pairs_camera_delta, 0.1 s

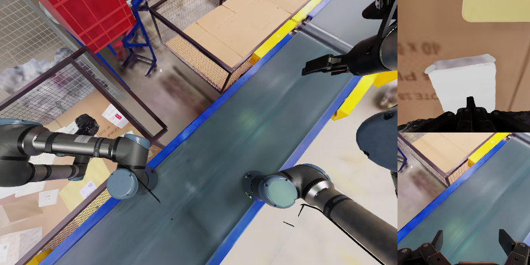R 366 -187 395, 2 -20 98, 100 1 -2, 87. L -930 106 1086, -28 -2 96, -70 69 -18, 1. Camera 1154, -2 -27 -96

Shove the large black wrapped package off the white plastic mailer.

L: position x=-24 y=-21 z=+7 rotation rx=+0.0 ry=+0.1 rz=+0.1 grip=-1
